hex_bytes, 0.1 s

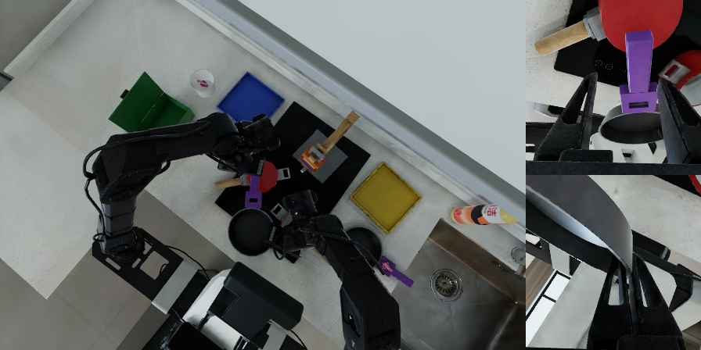R 20 792 -58, -52 83 -20, 81 40 -44, 4. L -41 736 134, 14 99 -9, 97 -16 -20, 44. Camera 900, 0 99 17, 100 0 0

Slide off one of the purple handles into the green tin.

800800800800800800FFF7C982E8018037F77BC8FC
